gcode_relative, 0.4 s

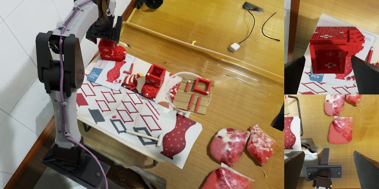R 277 -279 312, 50 -2 -86, -3 -100 0, 87. L 453 362 95, 35 11 -93, 30 -95 0, 80. Camera -20 -21 800, 41 18 -89, 44 -90 1

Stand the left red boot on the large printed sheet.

T2 G91 G1 X-0.4 Y1.6 Z-0.7 A-0.2 B0.2 C0.0 S42.1
